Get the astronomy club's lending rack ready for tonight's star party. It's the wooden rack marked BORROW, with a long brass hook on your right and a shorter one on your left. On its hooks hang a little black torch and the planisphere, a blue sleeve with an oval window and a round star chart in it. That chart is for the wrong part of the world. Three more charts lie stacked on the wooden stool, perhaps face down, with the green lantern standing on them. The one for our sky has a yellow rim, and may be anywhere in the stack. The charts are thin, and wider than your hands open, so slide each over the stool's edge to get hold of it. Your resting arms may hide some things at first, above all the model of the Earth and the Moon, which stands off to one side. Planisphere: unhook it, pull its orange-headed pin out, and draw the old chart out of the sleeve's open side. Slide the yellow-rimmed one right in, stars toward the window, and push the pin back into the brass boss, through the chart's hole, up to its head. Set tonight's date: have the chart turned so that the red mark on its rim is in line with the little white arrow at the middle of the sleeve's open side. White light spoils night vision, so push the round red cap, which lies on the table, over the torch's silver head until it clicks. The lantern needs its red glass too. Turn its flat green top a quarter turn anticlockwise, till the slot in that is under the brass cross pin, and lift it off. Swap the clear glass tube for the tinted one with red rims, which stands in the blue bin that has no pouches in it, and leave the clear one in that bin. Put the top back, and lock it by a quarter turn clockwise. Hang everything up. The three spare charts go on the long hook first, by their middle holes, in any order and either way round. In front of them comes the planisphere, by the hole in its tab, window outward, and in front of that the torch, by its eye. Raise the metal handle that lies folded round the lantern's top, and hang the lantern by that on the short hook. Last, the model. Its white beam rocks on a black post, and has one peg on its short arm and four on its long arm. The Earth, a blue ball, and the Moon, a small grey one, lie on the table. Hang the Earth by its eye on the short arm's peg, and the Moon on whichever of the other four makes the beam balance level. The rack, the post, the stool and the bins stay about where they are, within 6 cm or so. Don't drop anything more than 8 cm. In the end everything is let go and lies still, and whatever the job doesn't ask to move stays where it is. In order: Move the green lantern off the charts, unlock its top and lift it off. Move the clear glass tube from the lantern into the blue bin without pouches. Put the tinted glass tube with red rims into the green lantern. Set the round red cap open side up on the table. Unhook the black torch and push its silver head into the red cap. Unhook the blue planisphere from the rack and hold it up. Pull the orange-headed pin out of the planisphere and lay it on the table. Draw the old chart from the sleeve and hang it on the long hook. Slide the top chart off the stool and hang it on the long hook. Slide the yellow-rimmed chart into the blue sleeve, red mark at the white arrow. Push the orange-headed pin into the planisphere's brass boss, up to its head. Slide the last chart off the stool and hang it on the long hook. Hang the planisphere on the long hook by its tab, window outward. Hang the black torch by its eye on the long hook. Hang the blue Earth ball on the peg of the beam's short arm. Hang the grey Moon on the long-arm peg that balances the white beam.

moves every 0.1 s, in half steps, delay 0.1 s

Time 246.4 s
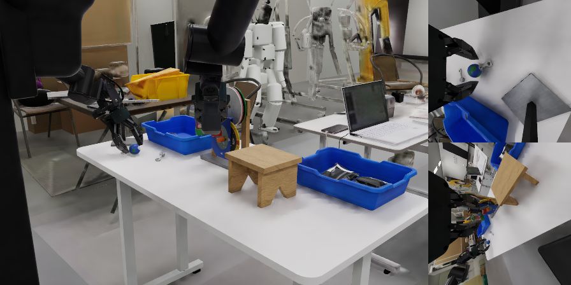C517 R501576551499565576400500499040e513470445 L426631649543589488561481577067e350521608

L506502502500498500460
L498500504500500502460
L500498502500500500460
L502498504500500498460
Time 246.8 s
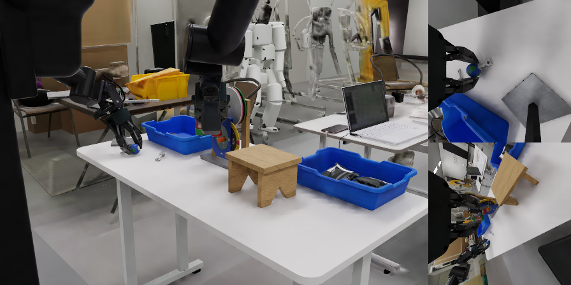C517 R501576551499565576400500499040e513470445 L426632649543590487561482577043e352523606

L502498504502500498460
L500500504502498500460
hold
hold
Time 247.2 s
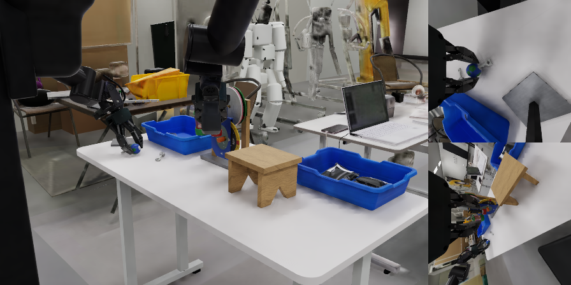C517 R501576551499565576400500499040e513470445 L427632649543589488561481577043e351522606

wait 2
L498470502
L498440500
L496434504512508509490
L488448505519514517490
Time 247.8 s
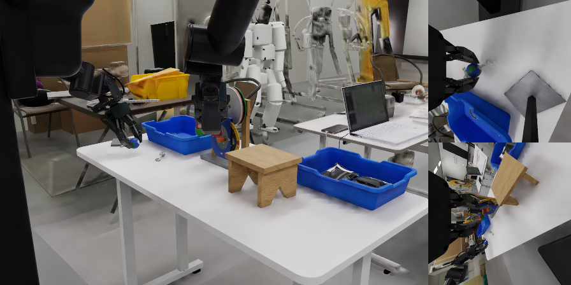C517 R501576551499565576400500499040e513470445 L426625650541590490562481576043e346520606

L488466503523518519490
L484482503525518521490
L484490499525518523490e494502494
L486490501525518523490e498504494
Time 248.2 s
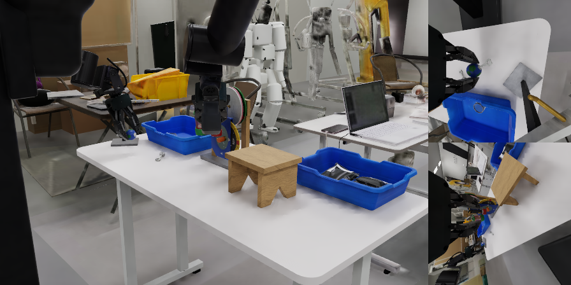C517 R501576551499565576400500499040e513470445 L422618653526596503573478565043e341517608

L488490499523516521490
L488490499525518521490
L488488505527518521490
L488490503525518521490
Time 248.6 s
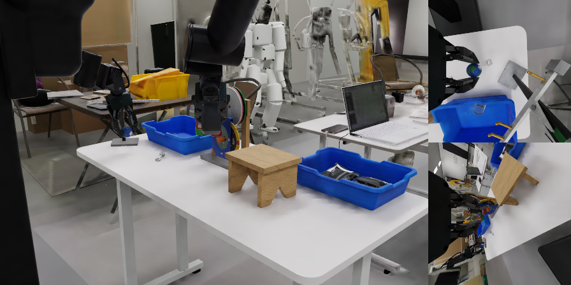C517 R501576551499565576400500499040e513470445 L418616655511597520584480551043e341517607

L486490505525518521490
L486488507525518521490
L486488505525516523490
L486490505525516523490
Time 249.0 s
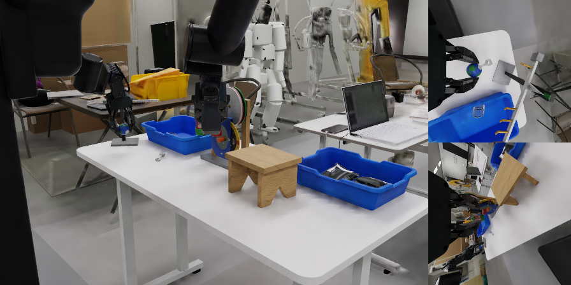C517 R501576551499565576400500499040e513470445 L413613658499593538592486537043e342518607

L490492503525518521490
L486492503525516521490
L486492503525516521490
L486492503523516523490
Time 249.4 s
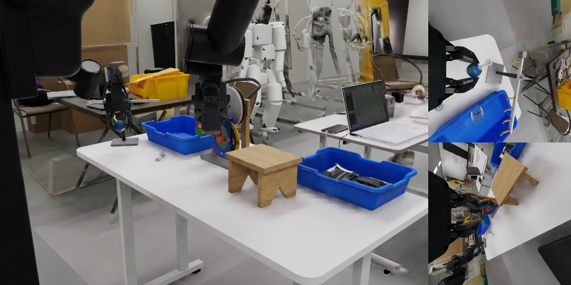C517 R501576551499565576400500499040e513470445 L410611661490582556597496524043e344519607

L484492505523516523490
L488492507525518521490
L486492505525516523490e505516482
L484492503525516523490e505516480
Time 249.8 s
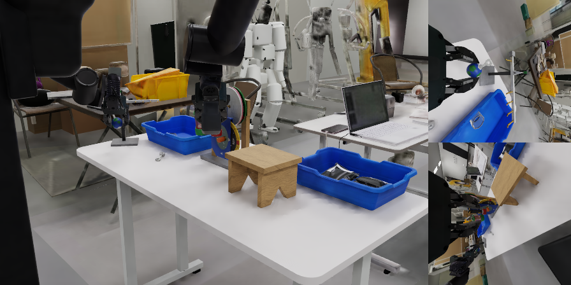C517 R501576551499565576400500499040e513470445 L407608663485568572599509512043e345520606

L480494503525516521490
L478496505525516523490
L482496503525516523490
L484494505525516523490
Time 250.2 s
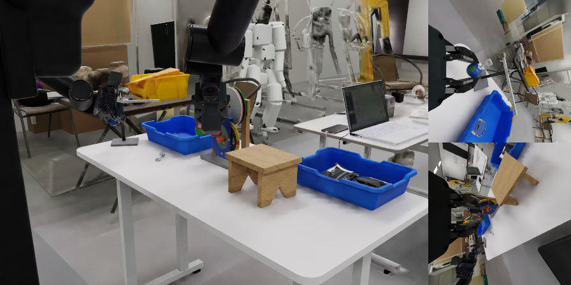C517 R501576551499565576400500499040e513470445 L403605666485550585597523503043e346523603

L484492507525516523490
L484492509525514523490e499516474
L489496513515508513490e497514474
L487506513504500504490
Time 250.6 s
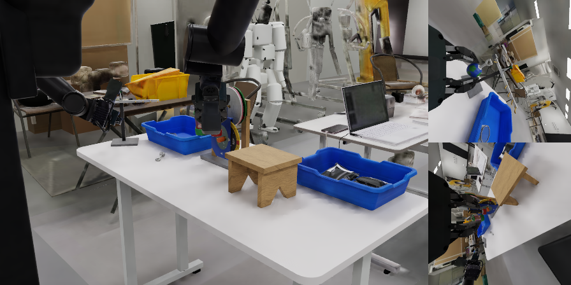C517 R501576551499565576400500499040e513470445 L400603668489532594592538498043e347524601

L495502516
L501500514500502502490
L503498514
L499498516502500500490e497506486
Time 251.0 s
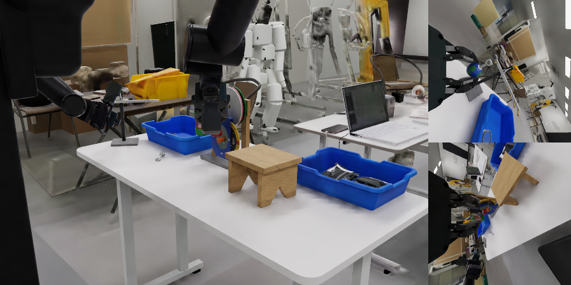C517 R501576551499565576400500499040e513470445 L398604671489531595591540498043e346525599

L499498516e499510482
L494504504
hold
L502502496
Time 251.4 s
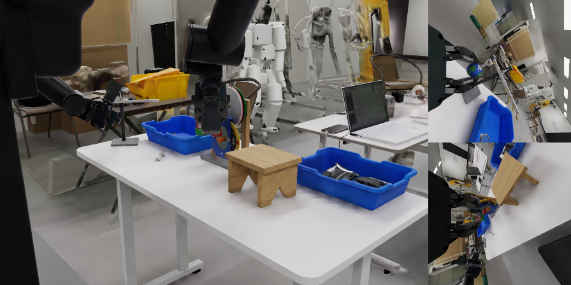C517 R501576551499565576400500499040e513470445 L398603674489529595591541498043e346526598

L502502498
L504502498
hold
hold
hold
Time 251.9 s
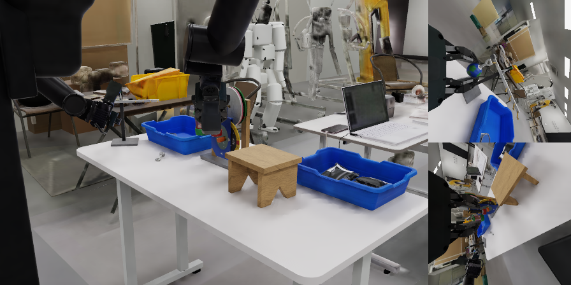C517 R501576551499565576400500499040e513470445 L398603673489530595591540498043e346526598

hold
L500496508498506500490
L497494518494512500490
L491494522494508502490
L491498520
L497504520
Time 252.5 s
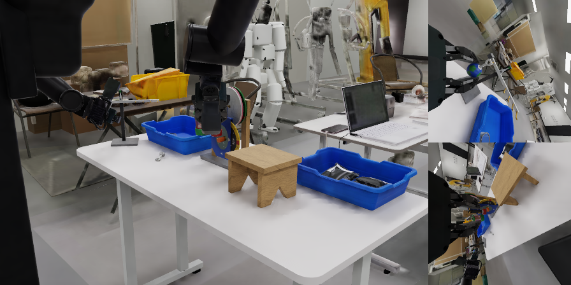C517 R501576551499565576400500499040e513470445 L398603676494533594591540492043e343523600

L495504524
L497502516e502508490
L499504510e503508488
L496508510
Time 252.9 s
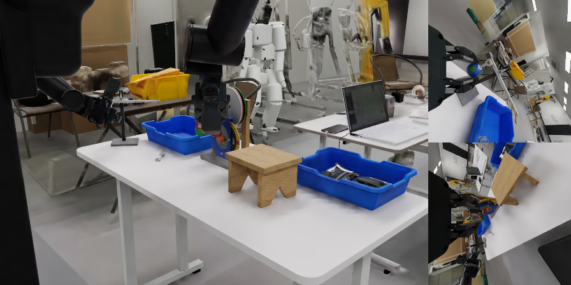C517 R501576551499565576400500499040e513470445 L398603680494533594591540492043e344524600

L495506512
L501506510
L506510506
L508512502
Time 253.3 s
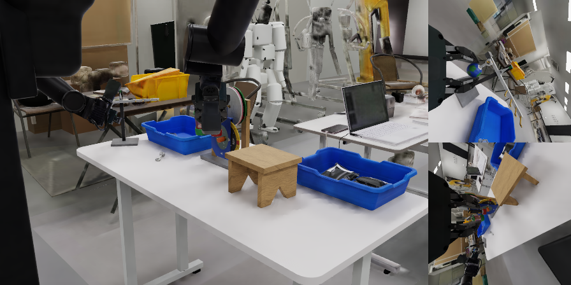C517 R501576551499565576400500499040e513470445 L398605682494533594591540492043e345525599

L506506502
hold
hold
hold
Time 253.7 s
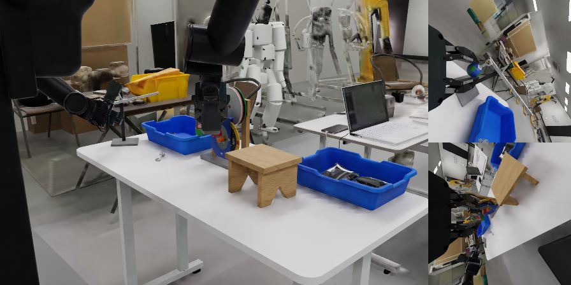C517 R501576551499565576400500499040e513470445 L398606682494533594591540492043e346526599

hold
L500502498500500500519
L500500500500500500519
L500500500500500500517
L500500500500500500508
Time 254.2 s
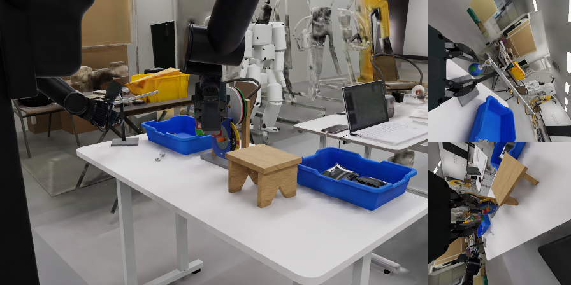C517 R501576551499565576400500499040e513470445 L398606682494533594591540492056e346526599

hold
hold
hold
hold
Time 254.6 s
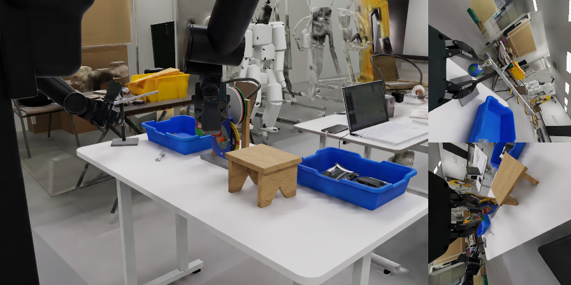C517 R501576551499565576400500499040e513470445 L398606682494533594591540492061e346525599

L501490472
L503480442
L502490454
L506494454498508506500
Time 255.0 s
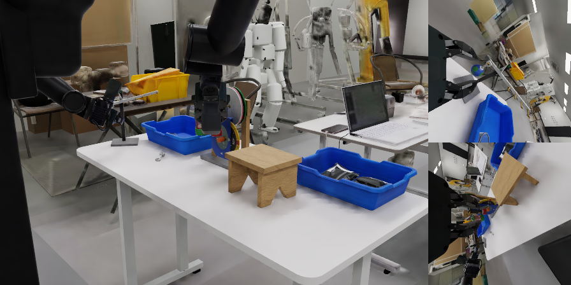C517 R501576551499565576400500499040e513470445 L399604676494533594591540492061e344525598

L509488444499512514500
L508494454499508510500e481500481
L513504473499514514500e487502485
L515508481499520524500
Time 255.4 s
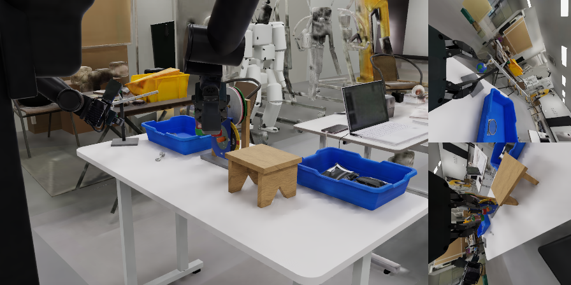C517 R501576551499565576400500499040e513470445 L402602667498532595587547486061e340524597

L521508483498526530483
L527508487500528530483
L529506489501528528486e496492508
L527508487501526528494e496494506
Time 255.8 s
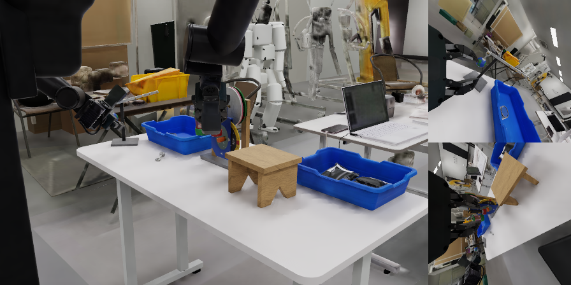C517 R501576551499565576400500499040e513470445 L406604664509534594572563471048e339522599

L521508487501524528500
L525508487499528528500
L529506487499528528500
L529506487500526530500
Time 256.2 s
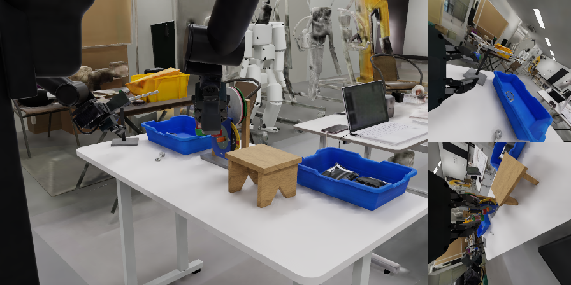C517 R501576551499565576400500499040e513470445 L411607661519537591550576458044e340520602

L529506487501528528500
L529506487501528528500
L525506489500526530500
L531506486501528528500
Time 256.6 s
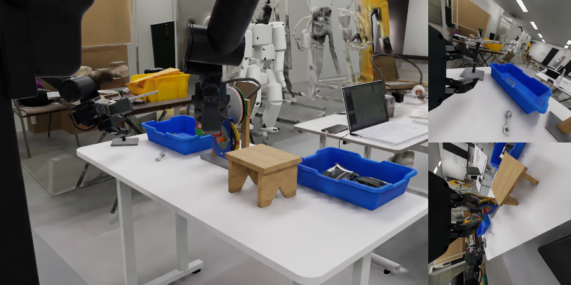C517 R501576551499565576400500499040e513470445 L416609658528543586523584451044e342518606

L531504490501528528500
L527508487501526528500
L529506487501526528500
L529508487501528528500
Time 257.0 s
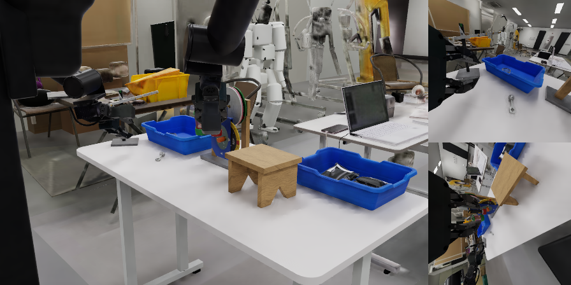C517 R501576551499565576400500499040e513470445 L422611655534550580495586449044e345517611

L529504489501528528500
L527506489501528528500
L529506487501528528500
L529506487501528528500
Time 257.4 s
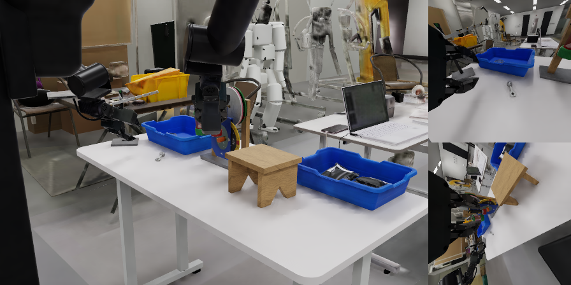C517 R501576551499565576400500499040e513470445 L427613652538558572467581452044e351514616

L531506486501528528500
L533506484501528528500
L533506486501528528500
L533504486501528528500
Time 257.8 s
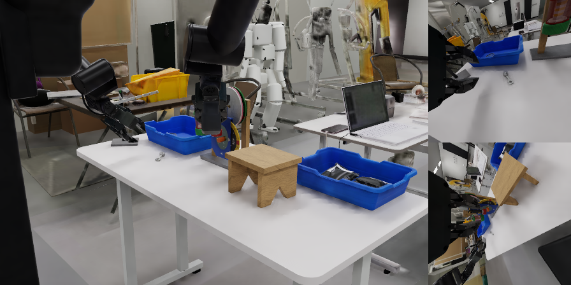C517 R501576551499565576400500499040e513470445 L432616649538567564442571460044e359511621

L531504488501528528500e549480522
L533506488501528528500e551478521
L529508487501528528500
L531506490503530528500
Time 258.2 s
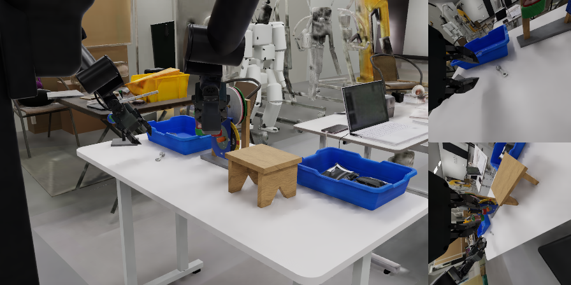C517 R501576551499565576400500499040e513470445 L437618645535575556422556473044e369507625

L530504492503528528500
L531504490501528528500
L532504492501530528500
L530504494503530528500
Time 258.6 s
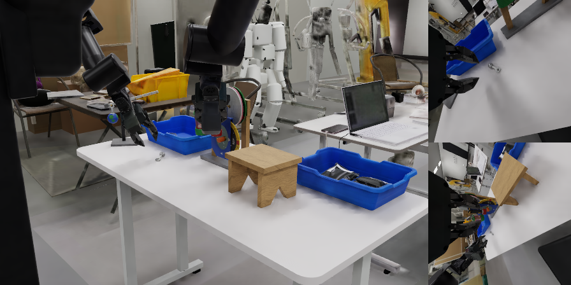C517 R501576551499565576400500499040e513470445 L442620642528582549408538490044e383501628

L530504494503528528500
L528506493503526526500
L522500499501516514500
L518502499501514514500
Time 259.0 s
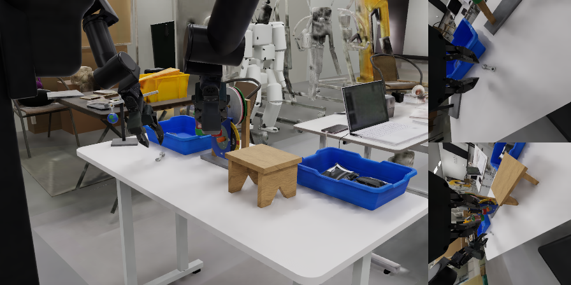C517 R501576551499565576400500499040e513470445 L447621640521587545402520507044e395495628

L514506497501516518500
L520502495501518514500
L512500499501512510500
L510502499501510510500
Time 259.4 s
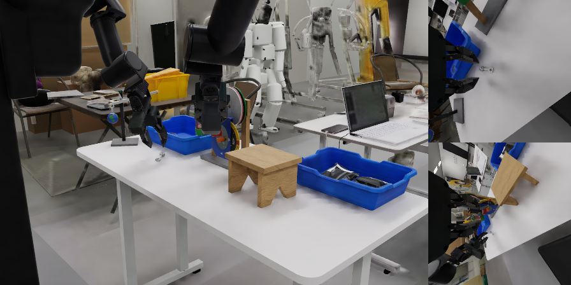C517 R501576551499565576400500499040e513470445 L449622638516589543402509517044e401492626

L514504495499512512500
L516502495499514514500
L514500499501510510500
L510500502
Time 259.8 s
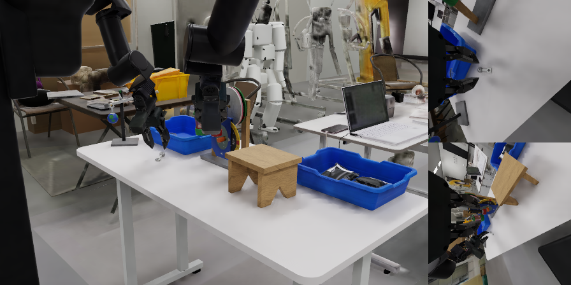C517 R501576551499565576400500499040e513470445 L451623637512590542403501525044e406491625

hold
hold
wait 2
L502516506
L501528510
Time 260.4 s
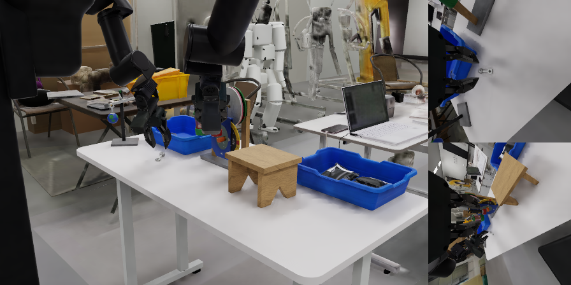C517 R501576551499565576400500499040e513470445 L452624638511590542404500526044e407491624

L501530512
L502526506
L502520506
L502518502
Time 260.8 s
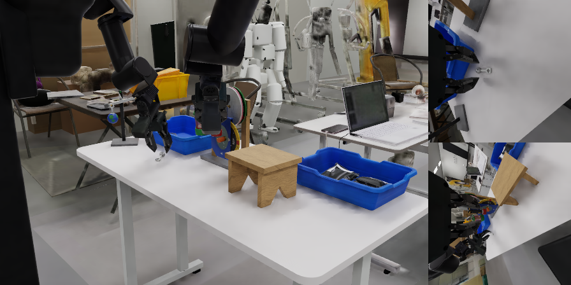C517 R501576551499565576400500499040e513470445 L452629641511590543404499527044e407495622

L502514504500502500500
L502512502e488516497
L502514504e486518497
L498516504
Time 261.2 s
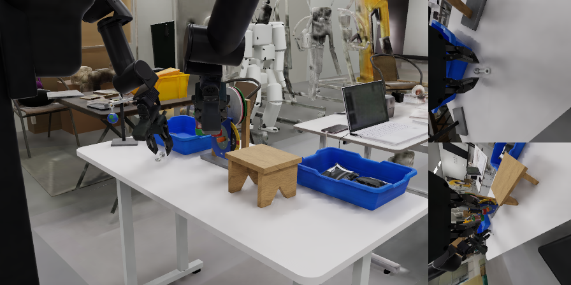C517 R501576551499565576400500499040e513470445 L453631641512590543404499528044e406497621

L500508504498498500460
L502504500498498500460
L502500498500498498466
L500500498500500498480
